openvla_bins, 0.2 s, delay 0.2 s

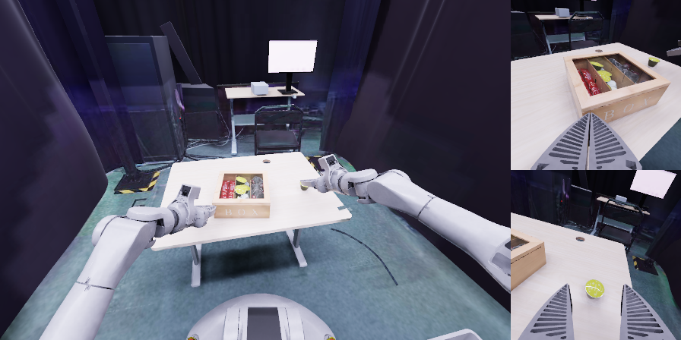R 249 35 902, -18 -2 98, 92 -36 16, 89. L -162 148 791, 29 6 95, 94 18 -30, 0. Base. Camera 632, 1 -84 -54

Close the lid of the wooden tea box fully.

128 128 128 128 128 128 192 118 127 105 128 129 127 105 128 128 128
